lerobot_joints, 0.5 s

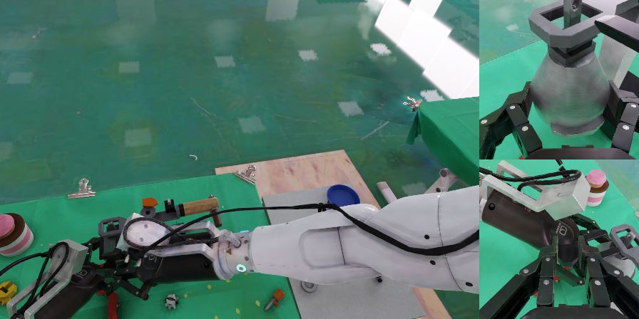R joints 100 -61 -129 74 39 -23 -56, 457 101 229, 27 83 -49, 95 -30 2, 23. L joints -65 58 114 -51 97 -41 -86, 554 106 112, 76 -50 -42, -55 -84 0, 80. Camera 220 -48 763, 63 -19 -75, -20 -98 7
{"right_j1.pos": 100.3, "right_j2.pos": -61.4, "right_j3.pos": -128.9, "right_j4.pos": 73.5, "right_j5.pos": 38.7, "right_j6.pos": -23.4, "right_j7.pos": -56.3, "right_grip.pos": 24, "left_j1.pos": -65.0, "left_j2.pos": 58.4, "left_j3.pos": 114.4, "left_j4.pos": -50.9, "left_j5.pos": 97.1, "left_j6.pos": -40.7, "left_j7.pos": -85.9, "left_grip.pos": 83}

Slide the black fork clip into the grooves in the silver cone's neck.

{"right_j1.pos": 100.2, "right_j2.pos": -61.4, "right_j3.pos": -128.9, "right_j4.pos": 73.5, "right_j5.pos": 38.7, "right_j6.pos": -23.4, "right_j7.pos": -56.3, "right_grip.pos": 10, "left_j1.pos": -66.2, "left_j2.pos": 57.4, "left_j3.pos": 114.9, "left_j4.pos": -51.9, "left_j5.pos": 97.8, "left_j6.pos": -40.0, "left_j7.pos": -85.8, "left_grip.pos": 69}
